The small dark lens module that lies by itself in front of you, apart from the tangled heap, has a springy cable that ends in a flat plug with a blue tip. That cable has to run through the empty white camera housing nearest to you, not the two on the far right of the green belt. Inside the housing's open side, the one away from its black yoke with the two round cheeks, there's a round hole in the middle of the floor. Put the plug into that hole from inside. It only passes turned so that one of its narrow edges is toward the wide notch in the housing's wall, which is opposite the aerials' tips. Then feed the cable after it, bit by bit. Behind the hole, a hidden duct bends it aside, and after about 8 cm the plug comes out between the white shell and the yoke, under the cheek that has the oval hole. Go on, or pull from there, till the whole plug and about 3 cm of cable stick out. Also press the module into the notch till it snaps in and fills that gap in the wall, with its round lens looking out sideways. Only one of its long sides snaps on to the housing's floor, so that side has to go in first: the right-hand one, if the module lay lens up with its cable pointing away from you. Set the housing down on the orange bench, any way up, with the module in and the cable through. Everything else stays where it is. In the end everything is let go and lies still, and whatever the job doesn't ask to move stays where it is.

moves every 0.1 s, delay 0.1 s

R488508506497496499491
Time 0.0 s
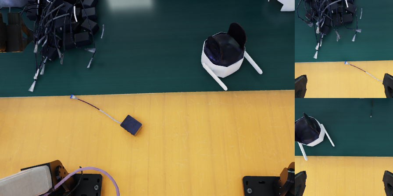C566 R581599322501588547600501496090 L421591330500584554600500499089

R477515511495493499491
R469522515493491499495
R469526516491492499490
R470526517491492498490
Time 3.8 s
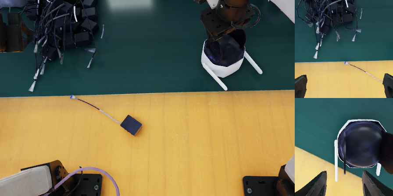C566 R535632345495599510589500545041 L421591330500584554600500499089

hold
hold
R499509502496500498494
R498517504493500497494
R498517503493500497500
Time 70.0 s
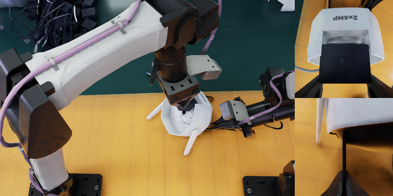C566 R530667298411544486486503599003 L508631305512597479538476411051

hold
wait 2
L504503501
L507506501
L510508501
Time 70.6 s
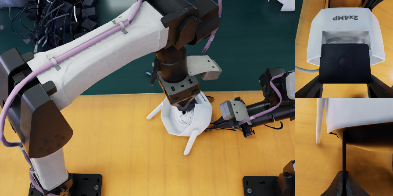C566 R530667298411544486486503599003 L508632305511597479539476411051

L511506502
L511507502
L510509502
L511509502
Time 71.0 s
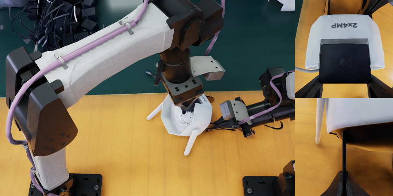C566 R530667297411544486487504599003 L510633306512597479539476411051

L513511502
L513511502
L511511502
L510510501
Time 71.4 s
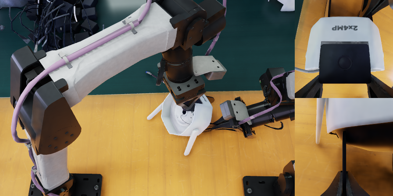C566 R530667297411544486487504599003 L511633306512597479540476412051

L509509501
L509509501
L509509501
L509509501
L509509501
L509509501
L512510502
L514511503
L516512503
L517513503
L516513503
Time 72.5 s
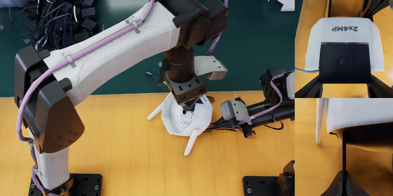C566 R530667297411544486487504599003 L511633306510597478540476412051

L516513503
L516513503
L516513503
L516513502
L516513503
L516513503
L516513503
L518514503
L520516503
L522517504
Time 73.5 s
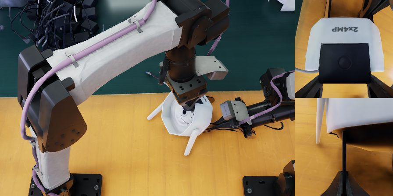C566 R530667297411544486487504599003 L512633306509597478540476412051

L524518504502501497490
L524518504502501497490
L523518504502501496490
L523518505502500496490
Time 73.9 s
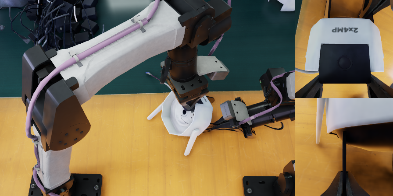C566 R530667297411544486487504599003 L512633306507597477540476412051

L523518505502501496490
L523518505502501496490
L523518504502500495490
L523518504502500495490
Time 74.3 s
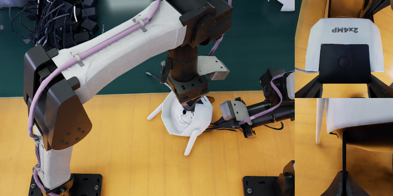C566 R530667297411544486487504599003 L512633306507597477540476412051

L523518505502500495490
L512509503502500495490
L502500501502500495490
L502500501502501495514
L503501501502501496514
L504501502502501497513
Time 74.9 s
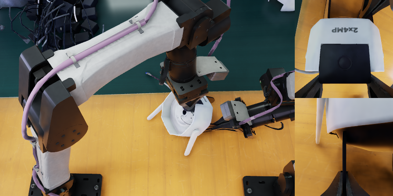C566 R530667297411544486486502599003 L512634306509597478540476411063

L503498502502501497500
L504497502502501497500
L504497502502501497500
L504497502502500497500
L504496502502500497500
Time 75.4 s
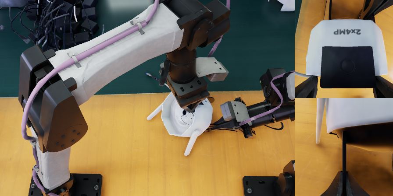C566 R530667297411544487486502599003 L512635306509597478540477411063

L503496501501500497500
L503495501501500497500
L503495501
L503495501
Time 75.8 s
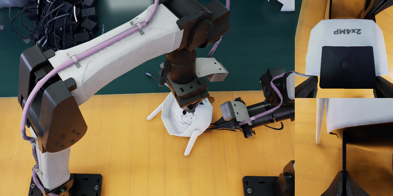C566 R530667297411544487486502599003 L512635306509597478540477411063

L503496501
L503496501
L502497500
L502498500
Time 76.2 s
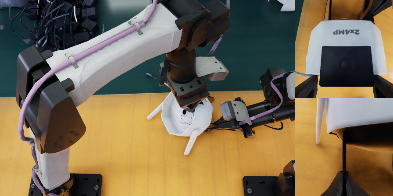C566 R530667298411544487486502599003 L512634306510597479539477411063

L502499500
hold
hold
hold
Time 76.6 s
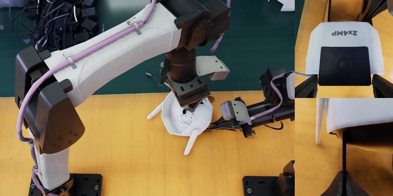C566 R530667298411544487487503599003 L512633306511597480539477411063

hold
L496493500
L492485501
L489479502
L483476502500499502500
L476485505502494507500
L473493507504489510500
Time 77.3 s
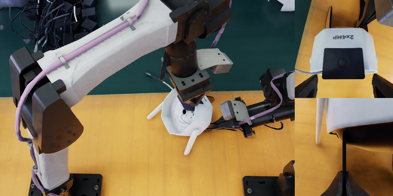C566 R530667298411544487487503599003 L513628308517597482539477411063

L472503512506483514500
L471511516508478516500
L470516519509476517494
L471518521510474517494
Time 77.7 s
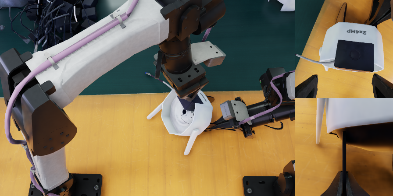C566 R530667298411544487487503599003 L510629312512599489555485418062

L472516523511474516494
L472515524512473516500
L471518525512473517500
L471521526512473518500
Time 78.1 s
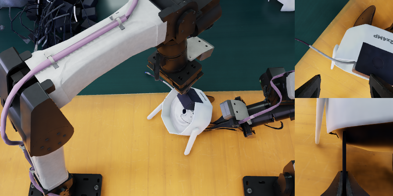C566 R530667298411544487487504599003 L507632317506600499573495432057

L470523527513473519494
L470525527512473519494
L470527525511473520495
L469529524510473520500
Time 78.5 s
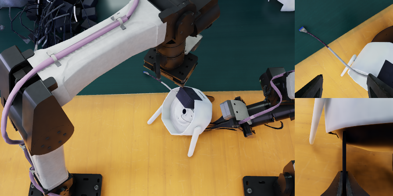C566 R530667298411544487487503599003 L504635325497599511587508452050

L469529522510473520500
L470528521510473520500
L471527519510473520494
L473527518510473520494
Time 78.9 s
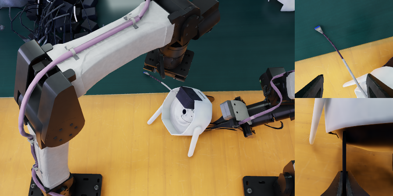C566 R530667298411544487486503599003 L500642331483597516595520476047

L477525517511473520494
L478524515512473520500
L478524511511475520495
L477522506509478520500
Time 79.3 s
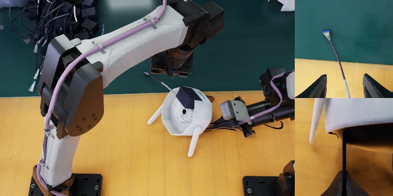C566 R530667298411544487486503599003 L499649338471594519596529503040

L477518504508481519500
L479511501505487517500
L479509499504490517500
L479509498503491517500
